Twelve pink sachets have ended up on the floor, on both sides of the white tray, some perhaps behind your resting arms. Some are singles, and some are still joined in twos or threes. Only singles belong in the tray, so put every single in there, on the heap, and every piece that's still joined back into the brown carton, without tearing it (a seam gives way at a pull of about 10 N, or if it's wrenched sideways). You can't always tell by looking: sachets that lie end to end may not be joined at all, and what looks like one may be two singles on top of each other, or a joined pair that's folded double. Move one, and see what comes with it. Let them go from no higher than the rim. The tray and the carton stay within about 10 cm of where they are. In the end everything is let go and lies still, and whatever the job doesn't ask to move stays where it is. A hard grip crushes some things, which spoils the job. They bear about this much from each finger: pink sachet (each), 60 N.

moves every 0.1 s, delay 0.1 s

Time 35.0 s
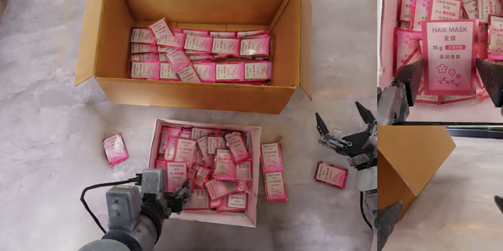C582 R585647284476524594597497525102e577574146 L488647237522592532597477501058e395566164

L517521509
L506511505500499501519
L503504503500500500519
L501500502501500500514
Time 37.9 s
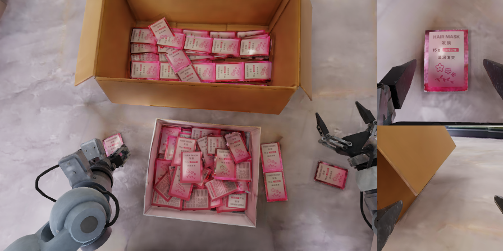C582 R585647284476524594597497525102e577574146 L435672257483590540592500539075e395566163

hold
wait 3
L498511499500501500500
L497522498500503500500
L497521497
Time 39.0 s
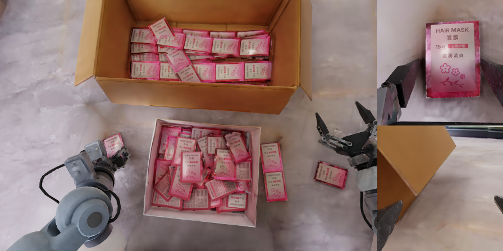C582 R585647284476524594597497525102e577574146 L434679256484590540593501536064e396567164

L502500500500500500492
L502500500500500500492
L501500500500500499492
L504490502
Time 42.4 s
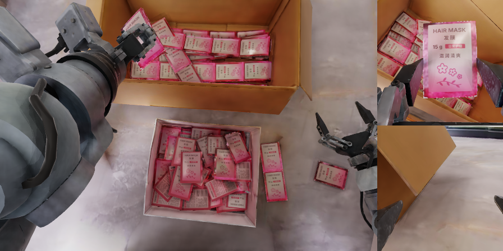C582 R585647284476524594597497525102e577574146 L475599305514574566580453537059e416577187

L512553537494499499490e512498531
L511556532494499500490e510496530
L510560524493499501490
L510562518492499501490
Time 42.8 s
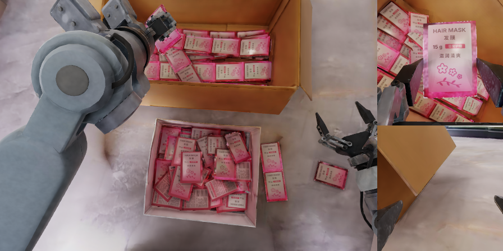C582 R585647284476524594597497525102e577574146 L481620320514578561579454541059e423577198

L507561513492499502490
L506559509492500502490
L504543505494500502490e505493521
L500528502496500502490e499493518
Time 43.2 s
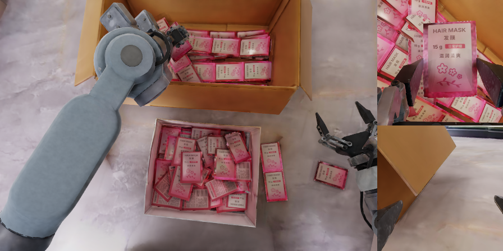C582 R585647284476524594597497525102e577574146 L486644324513584552579460546059e430576206

L499511503498500501519
L497503502499500501519
L499499502500500500514
hold
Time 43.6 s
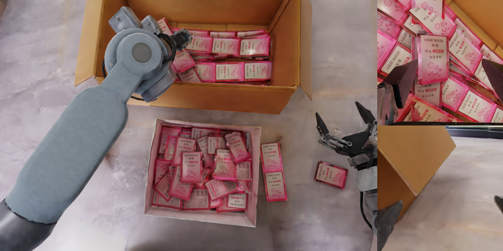C582 R585647284476524594597497525102e577574146 L486649325512586550580462547073e430575210

hold
hold
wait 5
L489489502501499501500
L479478504501499502500
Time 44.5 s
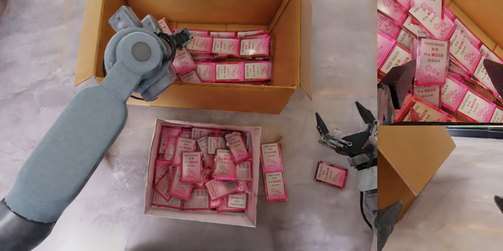C582 R585647284476524594597497525102e577574146 L485648325512586550580462547075e429575210

L468459507501498503500
L463447508502498504500
R500500500500500500474 L460439512504497504500e473489505
R500500500500500500474 L458440511503497504500e473488506
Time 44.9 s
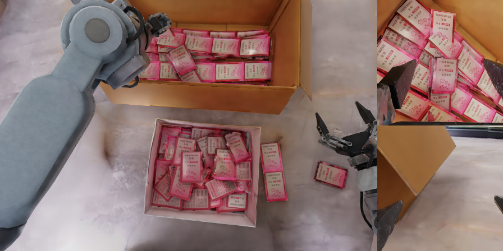C582 R585647284476524594597497525099e577574146 L471633327506586550580466549075e421572210

R500500500500500500481 L453448509503497504500
R500500500500500500494 L450455508503497503500
L461473505502498503500
Re506498500 L473484504502498502500
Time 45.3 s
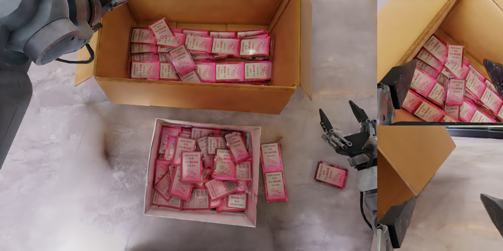C582 R585647284476524594597497525076e577574146 L452615330499585553580469551075e411568211

Re506498500 L489495501
L496499500e493496501
L500501499e495497501
L499499500
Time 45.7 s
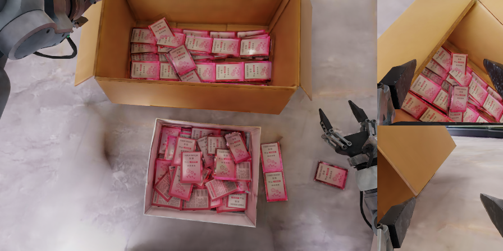C582 R585647284476525594597497525076e579574146 L447612330497584553580470552075e408566211

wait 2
R498502499499500500500e499500499
R492508497496500501500e496500496
R483516494491501501500e492500493
R474523490488501502500e488500489
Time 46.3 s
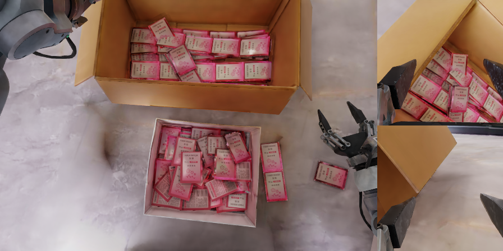C582 R583649283477528593597498525076e578574145 L447612330497584554580470552075e407566211

R467526485485501502500e485500487
R467529480483502501500e482499484
R465527476482503500500e480498483
R466526472481503499500e479497482
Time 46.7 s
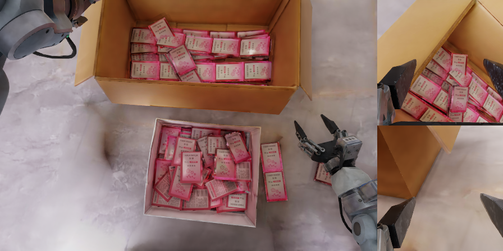C582 R572661277479548585598505521076e572573140 L447612331497584554580470552075e407566211

R468520468481503497500e479496482
R474516466481503496500e479495482
R478511465482503496500e480495483
R485506466484504495500e481494485
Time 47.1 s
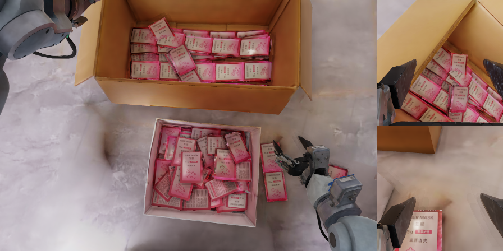C582 R561671263486572568599505515076e563572133 L447612331497584554580470552075e407566211

R489502469486503495500e483494486
R492499473489502495500e486495489
R496498480492502496500e489496491
R496499487495502498500e493497495
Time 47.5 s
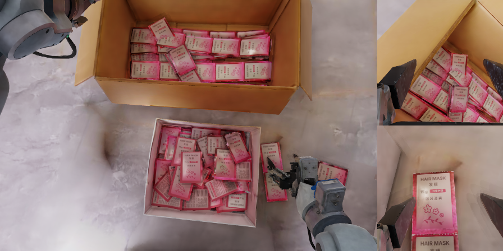C582 R557672251494584554600500510076e558570128 L447612331497584554580470552075e407566211

R498499495e497499498
R498500497
R499501498
R499501498
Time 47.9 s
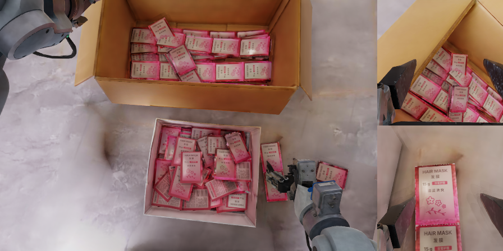C582 R557672249496585553600499509076e556569127 L447612331497584554580470552075e407566211

R499501498
R499501498
R499501498
hold
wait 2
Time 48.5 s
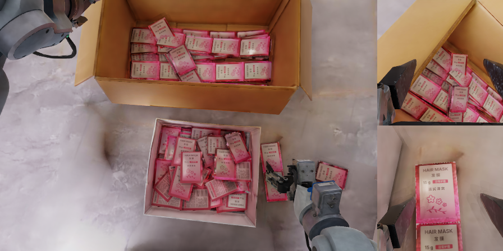C582 R557672249496585552600499509076e556569127 L447612331497584554580470552075e407566211

R493510501
R485520502500499500500
R487518503e514505510
R496513502e523502508
R503506502500498499474
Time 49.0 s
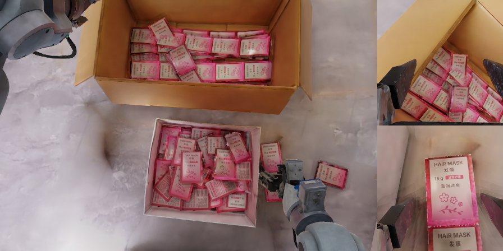C582 R553678249496586551600500508076e557571129 L447612331497584554580470552075e407566211

R500502502500499500474
R500500502501500500482
R499501500500500500491
R500501500500500500491
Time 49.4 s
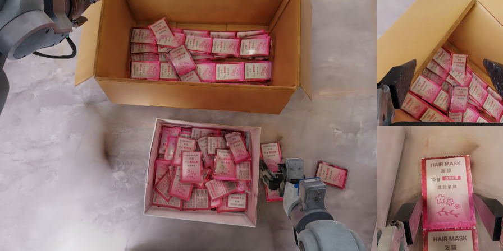C582 R553679249496586551600499509059e561571130 L447612331497584554580470552075e407566211

R500501500500500500492
R501491500
R502481500
R508469502e524490491
R514462503e533488491
R510475503
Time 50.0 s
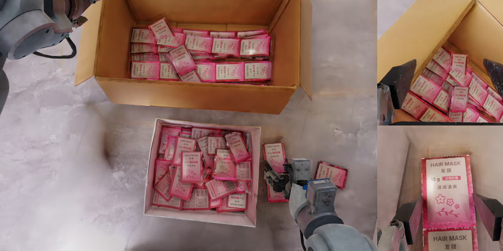C582 R555670249496586551600500508059e564569128 L447612331497584554580470552075e407566211

R501491502
R501500499
hold
hold
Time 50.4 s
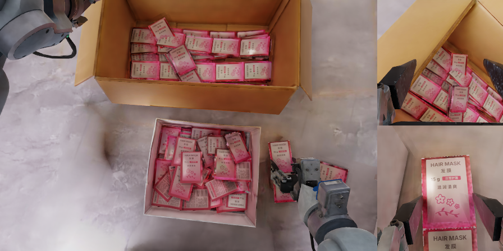C582 R556666249496586551600500509059e568567126 L447612331497584554580470552075e407566211

hold
R501486500502502501490
R501473500505505503490
R501455503508509505490e502484479
R501443506510511507490e502480476
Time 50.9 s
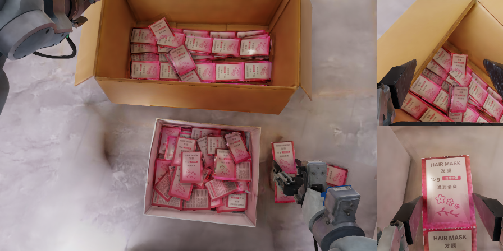C582 R557659249496584555600503504059e567564122 L447612331497584554580470552075e407566211

R499436513511511507490
R498436516511512508490
R496436522512511509490e494491489
R497438525512511509490e501495495
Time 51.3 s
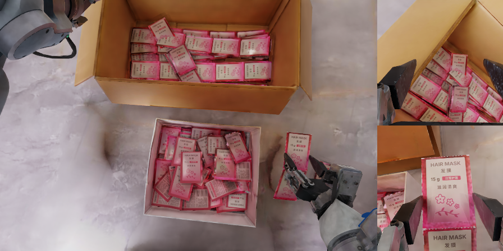C582 R556635253497575566598515488059e563559115 L447612331497584554580470552075e407566211

R493440531511509509490
R490442535511509511490
R490446542510509511490e488520521
R489451545509509510490e493526530
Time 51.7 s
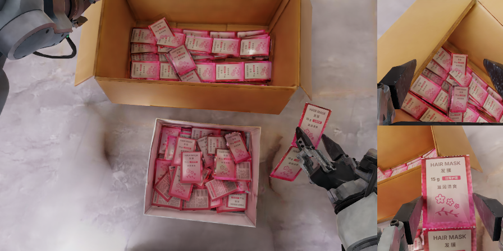C582 R553612265497564577592532478059e558561117 L447612331497584554580470552075e407566211

R483457550508506510490
R480462552507506511490
R480471556506506510490e485531555
R477480558505505510490e492527559
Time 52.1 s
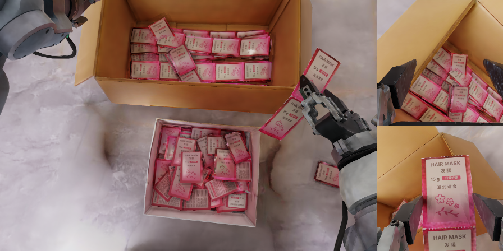C582 R547596285496556583584547472059e551573133 L447612331497584554580470552075e407566211

R477491559503504508490
R475500559501503508490
R473514554498502507490e502513560
R474525551496502505490e507509558
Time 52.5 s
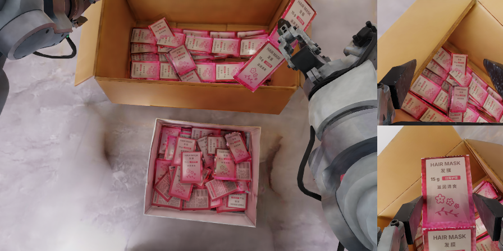C582 R537595307494554584576557469059e548581156 L447612331497584554580470552075e407566211

R475537543493501503490
R476544536491501502490
R478551527490501501490e503499541
R479554521489500500490e506498539
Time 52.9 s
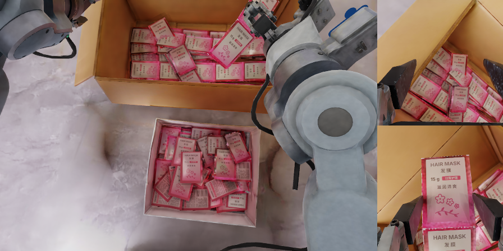C582 R527610323492562578572557462059e548583176 L447612331497584554580470552075e407566211

R483558514488499498490
R485558510488499498490
R486558504488500498490
R487556501488500497490e504493532
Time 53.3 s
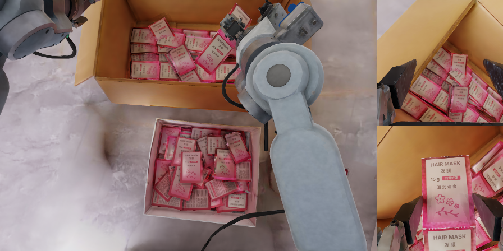C582 R520633328492575566574549454059e549582189 L447612331497584554580470552075e407566211

R491540500491500497490e508494526
R497525501495500497490
R500511502498501499518
R500503502500501500518
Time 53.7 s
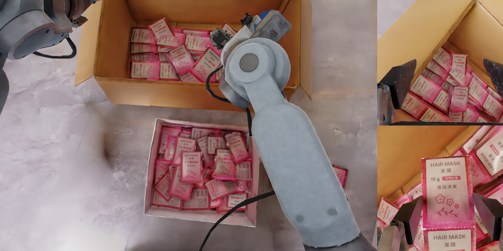C582 R517648328494582557576541449060e550580198 L447612331497584554580470552075e407566211

R500499503501501500514e504499503
R500499502
R502499502
R502499502
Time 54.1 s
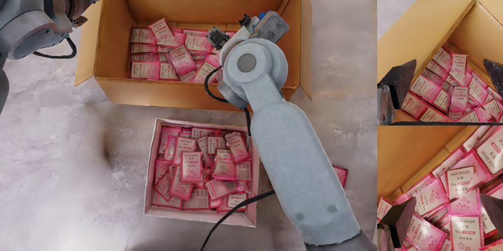C582 R516649328494582557576541449075e551580199 L447612331497584554580470552075e407566211

R502499502
R502499502
R502499502
hold
hold
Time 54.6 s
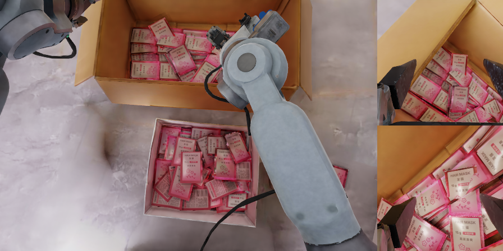C582 R516648328494582557575541449075e551580198 L447612330497584554580470552075e407566211

R506492495500502500500
R511483489500504501500
R517469482501507501500e518504482
R522460476501509501500e523504479
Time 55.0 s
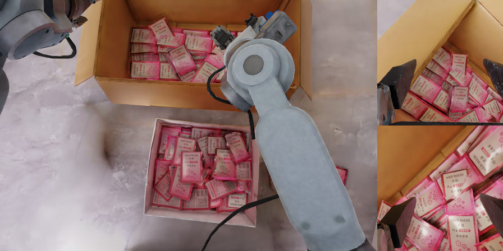C582 R520644325497582557573541445075e552580195 L447612330497584554580470552075e407566211

R523454474502508501500
R522454472502508503500
R527457470502510503500e522501476
R531459468501511503500e528499478
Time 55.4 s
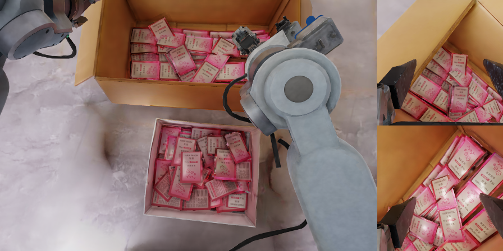C582 R530628313503582557564543436075e559582185 L447612330497584554580470552075e407566211

R532463465501510502500
R532467463501511503500
R538480458499513503500e522496467
R541489456498514504500e525494465
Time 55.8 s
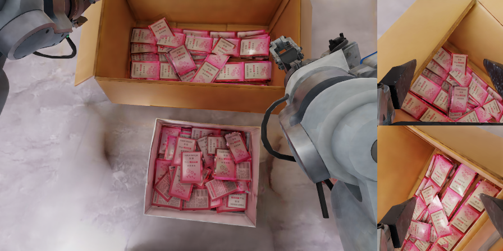C582 R544615298510582556550544426075e567581174 L447612330497584554580470552075e407566211

R541506459497513503500
R537518462496513503500
R527520473496509502500
R517515484498506501500e512495487
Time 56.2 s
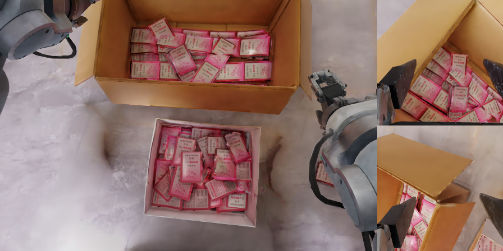C582 R559618282515586549534542416075e573579162 L447612330497584554580470552075e407566211

R508507493e511496496
R502503497
hold
hold
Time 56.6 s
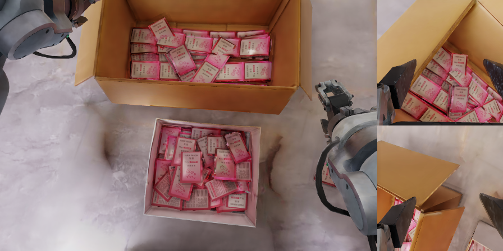C582 R563621279517586548530542414075e576578159 L447612330497584554580470552075e407566211

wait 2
R505509497498502500500e501500500
R518531486493508502500e503499498
R536558471487515503500e505498496
R553578454482522503500e507497494
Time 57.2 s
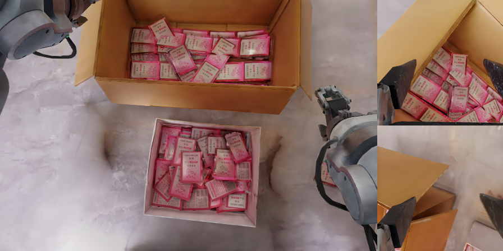C582 R566629275518590541522537410075e577578158 L447612330497584554580470552075e407566211

R561585439479527503500e508496493
R562580429479529502500e508496493
R556568427481527501500e507496493
R544551436485522500500e506497494
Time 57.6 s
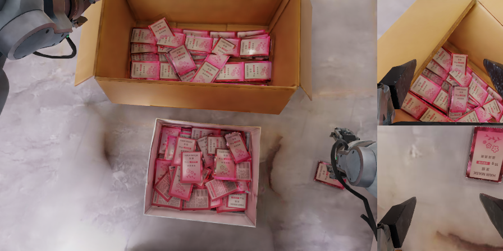C582 R588661251522597507484511402075e580576156 L447612330497584554580470552075e407566211

R528530457490514500500e504498496
R512512482496506500500e502499499
R504502496
hold
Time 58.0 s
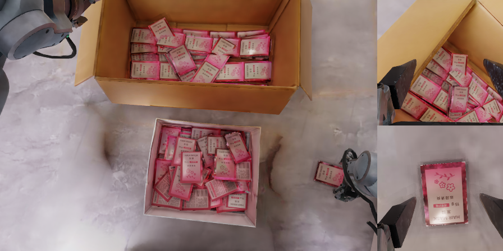C582 R597672236521597492468499405075e581575155 L447612330497584554580470552075e407566211

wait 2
R502508502500499500500
R502517504500498500500
R500517502
R497513500
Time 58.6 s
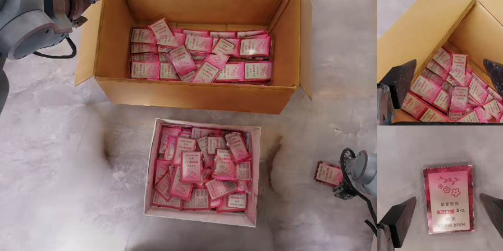C582 R599676237522597493468500405075e581576156 L447612330497584554580470552075e407566211

R497507500500499501474
R497503500500499501474e505499501
R497501500500499500482e505498501
R499500500500499500492
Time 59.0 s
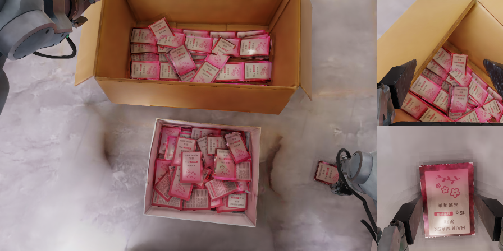C582 R598678237521597493469500405059e581576156 L447612330497584554580470552075e407566211

R498500500500499500492
R499500500500499500492
R498490497
R497480494
R495469484
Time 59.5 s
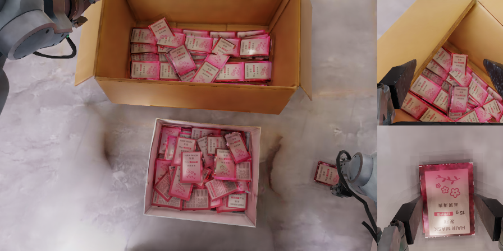C582 R598676236521597492469499405059e582575154 L447612330497584554580470552075e407566211

R492463475
R494476483
R498491496e508495495
R501498501e506498502
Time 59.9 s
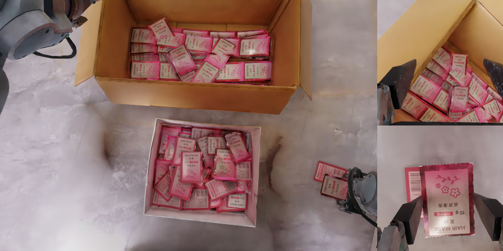C582 R595666229521597493469499405059e585571146 L447612330497584554580470552075e407566211

hold
hold
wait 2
R485496505502499502490
R471491509504498504490
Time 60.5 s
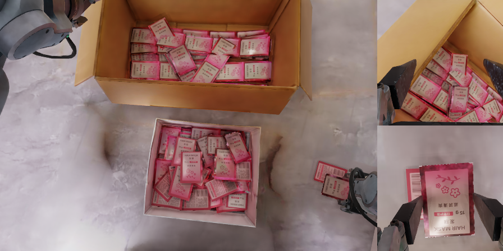C582 R595665229521597493470500405059e586571146 L447612330497584554580470552075e407566211

R452482513508497506490
R441475516510496508490
R435470516510495509490
R437467517510496509490
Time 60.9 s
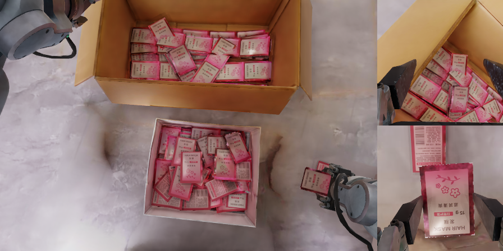C582 R576657235513599505474508404058e581572143 L447612330497584554580470552075e407566211

R437467516509496509490
R437467516509496509490
R435470516508495509490e488506505
R434472516507495508490e487508510
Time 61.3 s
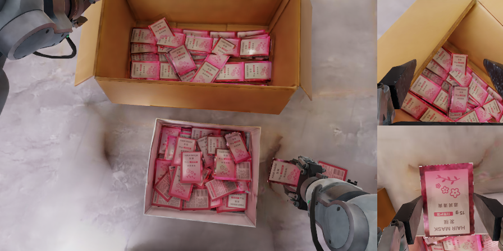C582 R550645241500598518477517404058e574573142 L447612330497584554580470552075e407566211

R433486516505495506490
R431499515502495505490
R449525509497496501490
R467544505494497498490
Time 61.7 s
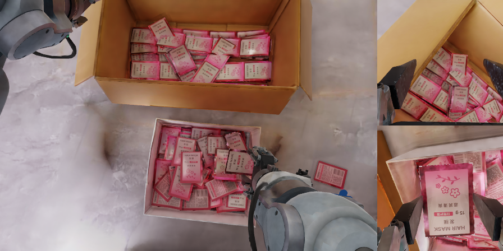C582 R524641248491597523482521404058e566578148 L447612330497584554580470552075e407566211

R486541500494499496490
R494529498495500497490e499504517
R499514500497500498518e504502511
R502505501499499499518
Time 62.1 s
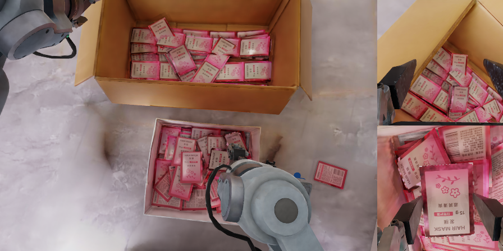C582 R518655248494599516484515402060e561580155 L447612330497584554580470552075e407566211

R501500501500500500514
R500501500
hold
hold
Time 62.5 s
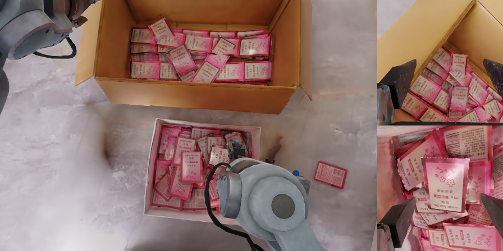C582 R518655249494599515484514402075e562580155 L447612330497584554580470552075e407566211

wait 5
R508490500501500500500
R517481500503501501500
R533472501505502500500
R543467500505502500500
R553476499503503498500
